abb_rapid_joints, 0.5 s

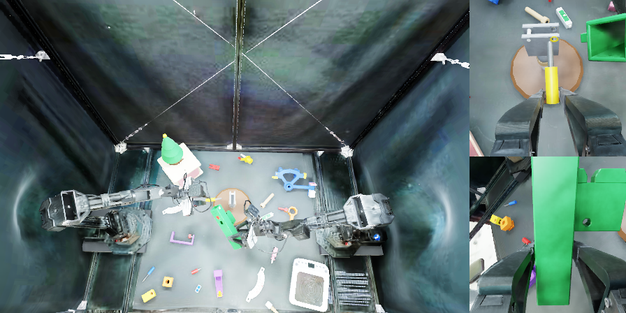R joints 6 1 41 25 -17 23, -29 9 149, 2 88 -48, 72 -35 -60, 36. L joints 25 -19 51 -55 17 69, 106 115 164, 7 -76 -64, -100 -6 -3, 13. Camera -217 19 1256, 44 -1 -90, 1 -100 2
T_ROB_R: MoveAbsJ [5.8,1.5,41.4,25.2,-16.6,22.9], vmax, fine, tool0;
T_ROB_R: g_MoveTo 35.9;
T_ROB_L: MoveAbsJ [24.9,-19.0,50.8,-54.6,17.3,68.7], vmax, fine, tool0;
T_ROB_L: g_MoveTo 12.8;

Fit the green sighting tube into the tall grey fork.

T_ROB_R: MoveAbsJ [7.6,0.2,46.4,25.5,-41.6,56.2], vmax, fine, tool0;
T_ROB_R: g_MoveTo 0.0;
T_ROB_L: g_MoveTo 0.0;
